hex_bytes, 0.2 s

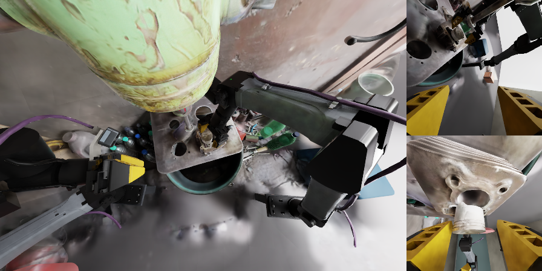R 8 451 173, -38 87 -32, 62 -2 -79, 71. L -178 305 37, 87 48 14, 50 -81 -30, 78. Camera 551, -3 93 37, 100 3 0

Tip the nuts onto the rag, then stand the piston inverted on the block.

8438116D17F37F87F33AD800800800800800800287
